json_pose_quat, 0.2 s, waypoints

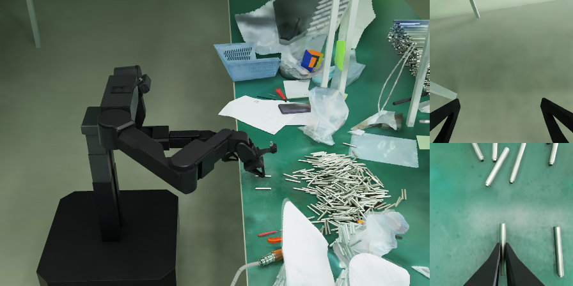R 655 -260 19, 50 -3 -87, -5 -100 0, 6. L 601 283 -261, 82 11 -56, 2 -99 -16, 99. Base. Camera 426 -1786 1212, 3 82 -56, 100 -3 0
{"right": {"position": [0.655, -0.260, 0.019], "rotation": [0.007, 0.966, -0.025, 0.257], "gripper": 0.006}, "left": {"position": [0.601, 0.283, -0.261], "rotation": [0.076, -0.883, 0.027, -0.462], "gripper": 0.099}, "base": [0.000, 0.000, 0.000]}

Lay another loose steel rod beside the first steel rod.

{"right": {"position": [0.652, -0.260, 0.014], "rotation": [0.006, 0.966, -0.020, 0.258], "gripper": 0.000}}
